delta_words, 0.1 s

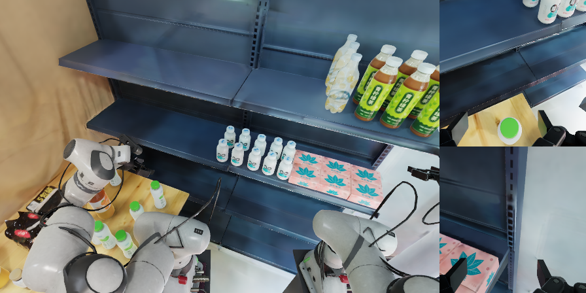R 816 704 601, -1 53 85, 100 0 1, 88. L -303 808 677, 48 76 43, 70 -3 -72, 88. Camera 1118, 2 71 71, 100 -2 0

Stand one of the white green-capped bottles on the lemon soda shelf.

L left 11 down 42 near 11 tipaway 3 cw 11 tipright 2
